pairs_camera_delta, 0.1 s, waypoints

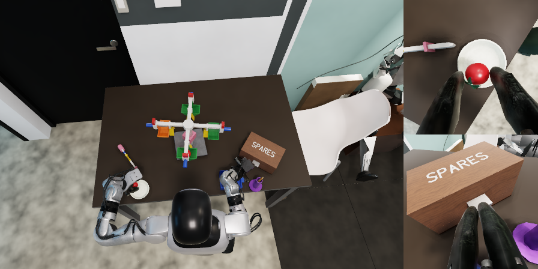R 238 146 1181, 74 -26 62, 57 74 -36, 0. L -310 231 1119, 24 22 95, 60 73 -32, 31. Camera 1198, 1 -45 -89

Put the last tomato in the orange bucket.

R: position x=+0 y=-1 z=+0 rotation rx=+0.0 ry=+0.0 rz=+0.3 | L: position x=+33 y=-74 z=-15 rotation rx=+13.1 ry=+3.7 rz=-11.5 grip=-7
